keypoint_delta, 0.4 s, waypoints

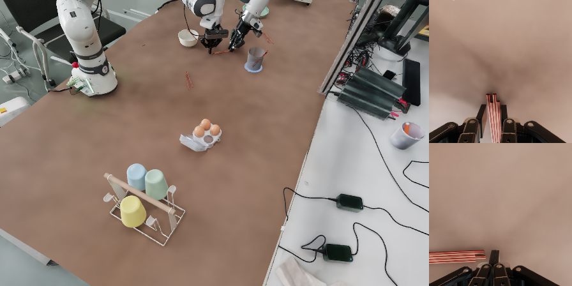R 27 851 1237, -4 100 -1, -94 -5 -33, 0. L 150 854 1280, -42 90 -15, 33 0 -94, 22. Camera 871, 5 82 58, 100 -6 0

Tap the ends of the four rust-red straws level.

R503505500501500498501500498 L500504501499500499499500499
